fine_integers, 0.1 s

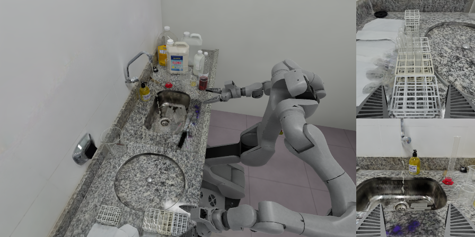R 366 -271 272, 93 -4 -35, -3 -100 2, 119. L 392 537 231, 71 4 -71, 5 -100 0, 119. Camera 360 724 1153, 13 -64 -75, -98 -20 0
36578,-27055,27219,25566,-210,17671,11909,39159,53737,23120,-28823,-744,-11936,11865

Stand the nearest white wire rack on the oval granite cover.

36578,-27055,27219,25566,-210,17671,11888,39552,53919,23013,-28789,-766,-11968,11865
